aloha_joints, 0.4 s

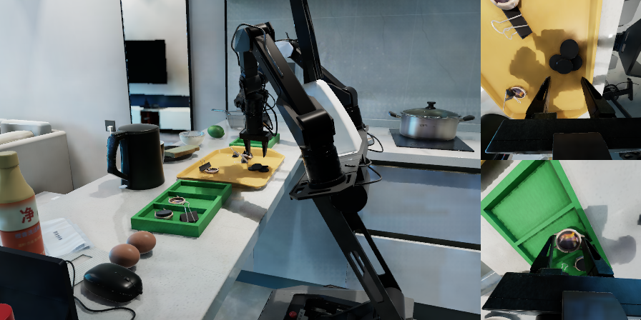R joints -12 125 -79 19 23 -68, 418 -365 61, 18 29 -94, 85 -52 1, 45. L joints -49 124 -67 14 8 46, 243 30 68, 2 -20 -98, -100 5 -3, 51. Camera -152 1132 389, 37 -89 -28, -92 -38 0
[-0.859, 2.156, -1.176, 0.246, 0.140, 0.803, 0.51, -0.214, 2.188, -1.385, 0.331, 0.406, -1.195, 0.44]

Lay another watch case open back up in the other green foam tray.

[-0.855, 2.175, -1.176, 0.230, 0.142, 0.805, 0.51, -0.220, 2.209, -1.415, 0.366, 0.424, -1.201, 0.33]
